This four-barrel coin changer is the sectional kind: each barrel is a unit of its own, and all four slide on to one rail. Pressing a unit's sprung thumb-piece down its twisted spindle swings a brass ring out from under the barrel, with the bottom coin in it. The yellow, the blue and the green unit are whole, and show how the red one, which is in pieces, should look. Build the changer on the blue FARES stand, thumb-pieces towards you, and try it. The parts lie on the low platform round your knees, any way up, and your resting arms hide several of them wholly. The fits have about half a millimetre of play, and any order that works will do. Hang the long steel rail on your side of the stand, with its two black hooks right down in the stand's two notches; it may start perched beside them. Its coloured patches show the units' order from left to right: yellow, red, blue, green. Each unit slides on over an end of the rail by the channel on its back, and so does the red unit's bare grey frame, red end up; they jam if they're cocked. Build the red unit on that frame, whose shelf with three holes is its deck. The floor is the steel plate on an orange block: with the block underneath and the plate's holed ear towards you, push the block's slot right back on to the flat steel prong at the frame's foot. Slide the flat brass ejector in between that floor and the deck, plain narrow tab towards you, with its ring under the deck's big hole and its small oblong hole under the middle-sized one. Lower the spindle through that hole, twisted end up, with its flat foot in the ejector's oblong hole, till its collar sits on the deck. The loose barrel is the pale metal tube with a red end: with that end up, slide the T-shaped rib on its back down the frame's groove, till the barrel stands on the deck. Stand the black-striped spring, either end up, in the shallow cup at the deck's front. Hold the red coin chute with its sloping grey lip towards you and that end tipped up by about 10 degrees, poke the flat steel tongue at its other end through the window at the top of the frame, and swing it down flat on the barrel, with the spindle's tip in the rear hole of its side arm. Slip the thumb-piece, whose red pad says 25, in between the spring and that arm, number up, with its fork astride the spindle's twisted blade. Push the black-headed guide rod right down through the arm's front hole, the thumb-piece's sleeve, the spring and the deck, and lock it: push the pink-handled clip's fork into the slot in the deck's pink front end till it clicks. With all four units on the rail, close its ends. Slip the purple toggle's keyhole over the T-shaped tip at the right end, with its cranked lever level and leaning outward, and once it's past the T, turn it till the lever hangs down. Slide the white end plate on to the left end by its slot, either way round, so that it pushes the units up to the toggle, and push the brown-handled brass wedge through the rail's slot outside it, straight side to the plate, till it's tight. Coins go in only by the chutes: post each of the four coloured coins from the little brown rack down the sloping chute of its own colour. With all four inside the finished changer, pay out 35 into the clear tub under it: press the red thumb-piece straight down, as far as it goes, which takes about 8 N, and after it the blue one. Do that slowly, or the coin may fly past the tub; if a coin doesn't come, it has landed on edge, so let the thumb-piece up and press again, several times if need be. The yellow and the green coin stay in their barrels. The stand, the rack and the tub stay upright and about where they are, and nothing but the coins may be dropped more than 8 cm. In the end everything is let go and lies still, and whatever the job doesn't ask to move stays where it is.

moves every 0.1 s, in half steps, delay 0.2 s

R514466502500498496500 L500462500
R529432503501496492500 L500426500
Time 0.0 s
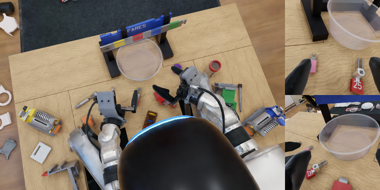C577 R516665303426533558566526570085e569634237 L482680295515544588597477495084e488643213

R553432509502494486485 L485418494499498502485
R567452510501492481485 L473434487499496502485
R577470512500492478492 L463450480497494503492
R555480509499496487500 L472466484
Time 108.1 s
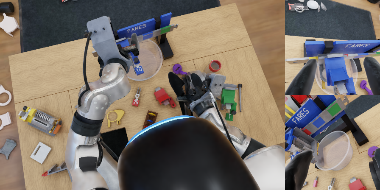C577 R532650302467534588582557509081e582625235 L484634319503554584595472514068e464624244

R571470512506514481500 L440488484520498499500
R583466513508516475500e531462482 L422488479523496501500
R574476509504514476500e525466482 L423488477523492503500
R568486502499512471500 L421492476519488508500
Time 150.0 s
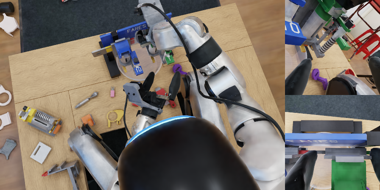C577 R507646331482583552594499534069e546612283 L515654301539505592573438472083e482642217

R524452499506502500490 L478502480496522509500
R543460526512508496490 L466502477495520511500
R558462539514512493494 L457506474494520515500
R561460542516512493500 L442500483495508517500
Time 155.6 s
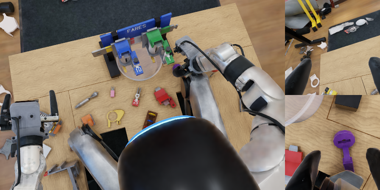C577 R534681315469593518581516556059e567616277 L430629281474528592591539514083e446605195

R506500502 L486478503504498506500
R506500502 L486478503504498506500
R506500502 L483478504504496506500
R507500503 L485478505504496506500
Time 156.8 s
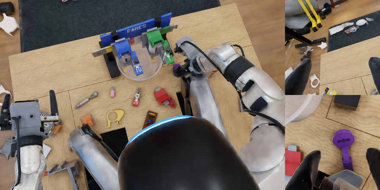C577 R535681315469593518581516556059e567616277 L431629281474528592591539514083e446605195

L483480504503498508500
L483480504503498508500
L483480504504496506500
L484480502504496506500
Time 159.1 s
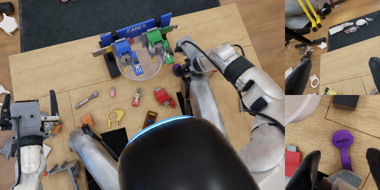C577 R535681316469593519582516556059e566616277 L431629281474528592591539514083e446605195

R496528505 L486478503506498507500
R497534507 L485478505506498507500
R500522504 L485478505506498507500
R503518503 L484480502504496506500
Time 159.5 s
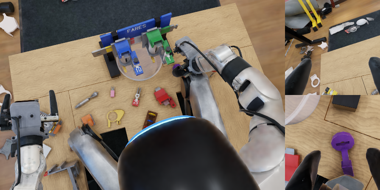C577 R534685317469593519582516555059e564617277 L431629281474528593591539514083e446605195

R499516502 L482480501504496506500
R495518502 L482480501504496506500
R497514501 L481478503504496506500
R499514502 L482480501504496506500
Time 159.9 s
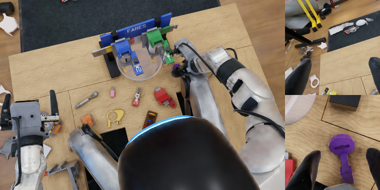C577 R534687317469593519582516555059e561618277 L431629281474528593591538514083e446605195

R497514501 L482480501504496506500
R497516503 L481480503503496508500
R499512502 L483480504504496506500
R502506501 L484480502504496506500
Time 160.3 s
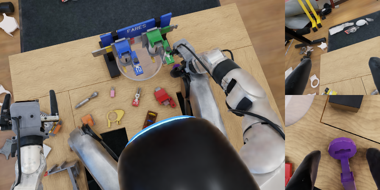C577 R533690317469593519582516555059e558618278 L431629281474528593591539514083e446605195

R502504496 L482480501504496506500
R500502496 L482480501504496506500
R500502496 L484478502504498506500
R498504495 L484480502504498506500
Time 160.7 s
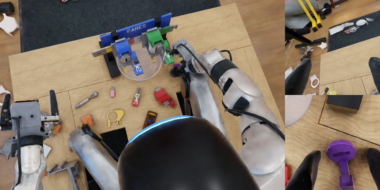C577 R533690318469593520582516555059e556618278 L431629281474528593591539514083e446605195

R502504496 L484480502504496506500
R502502496 L481478503503496508500
R502502496 L481480503503496508500
R500504496 L483480504504496506500
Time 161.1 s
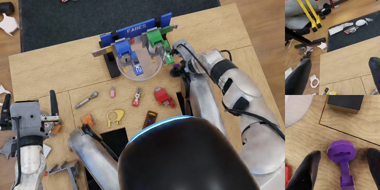C577 R533690318469593520582516555059e556618278 L431629281474528593591539514083e446605195

R500504496 L483478504504496506500
R502504496 L482480501504496506500
R502502496 L484480502504496506500
R500504496 L483478504504496506500
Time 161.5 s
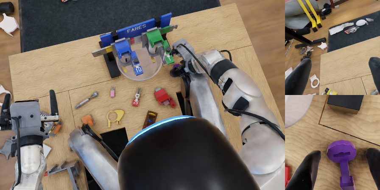C577 R533690318469593520582516555059e556618278 L431629281474528592591539514083e446605195

R500504496 L483478504504496506500
R500504494 L484480502504498506500
R500502496 L484480502504498506500
R500502496 L484478502504498506500
R500504494 L481478503504496506500
R500502496 L481478503503496508500
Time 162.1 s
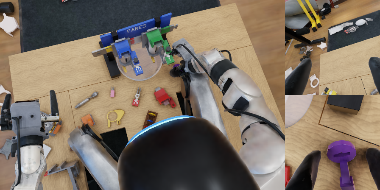C577 R533690318469593520582516555059e556618278 L431629281475528593591538513083e446605195

R502502496 L481480503503496508500
R500502496 L481480503503496508500
R500504494 L483480504504496506500
R500502496 L483480504504496506500
R500502496 L481480503504496506500
R500504494 L482480501504496506500
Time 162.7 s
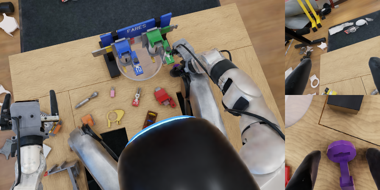C577 R533690318469593520582516555059e556618278 L431629282475528593591539513083e446605195

R500502496 L482480501504496506500
R502502494 L482480501504496506500
R504504491 L481478503504496506500
R503502493496498498460 L481478503504496506500
R502502494496500498460 L487484501502496505500
R502502494499500497460 L488486502502498505500
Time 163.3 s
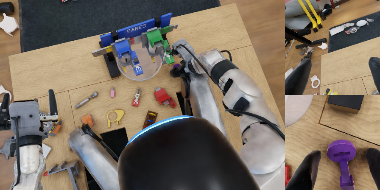C577 R533690318469593520582515556045e557619278 L430628282474527593591539514083e446605195

R498502495498498499466 L488488502502498505500
R497502497498498499466 L490488503
R500502496498498499466 L490488503
R500502496 L490488503
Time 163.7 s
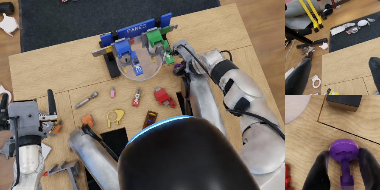C577 R534690318470593519582515555035e557619278 L430628281473527593591539515083e446605195

R497502497 L490486503
R500502496 L490488503
R500502496 L495490502
R499502497 L496492500
